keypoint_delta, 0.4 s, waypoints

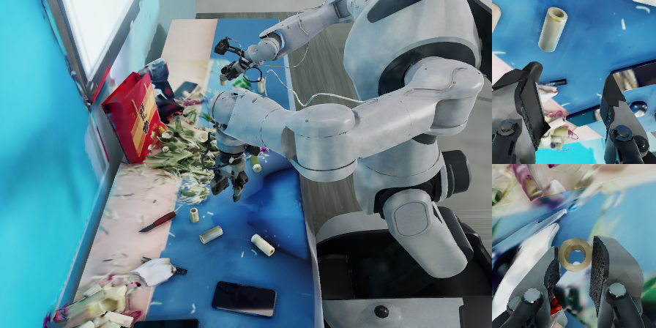R -96 833 1439, -73 65 23, 30 -1 95, 23. L -51 785 749, -9 99 -13, 84 0 -54, 40. Camera 942, -1 67 74, 100 1 0

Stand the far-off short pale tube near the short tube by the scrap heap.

R521483370502499502494500482 L531501449427480453454481495
